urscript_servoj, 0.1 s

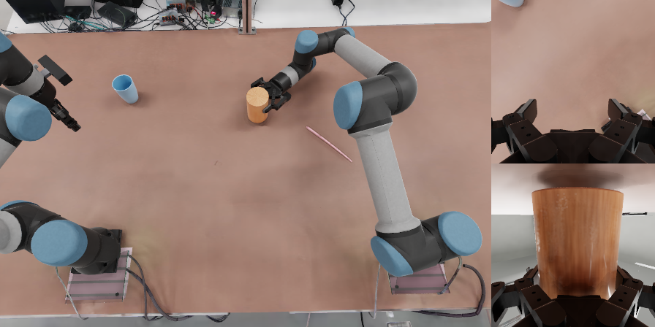R joints -164 -23 47 -24 -26 0, 516 -15 96, -67 74 0, -74 -67 0, 81. L joints -204 -116 117 -90 -91 19, 328 530 323, -1 -1 -100, -68 -74 1, 85. Camera -117 26 1033, 38 0 -92, -2 -100 -1
servoj([-2.8605, -0.4033, 0.8211, -0.4156, -0.4596, 0.0020]) # right
rq_move(13) # right
servoj([-3.5641, -2.0311, 2.0366, -1.5688, -1.5833, 0.3237]) # left
rq_move(0) # left

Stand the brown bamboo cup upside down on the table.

servoj([-2.8619, -0.3991, 0.8241, -0.4212, -0.4601, 0.0027]) # right
rq_move(120) # right
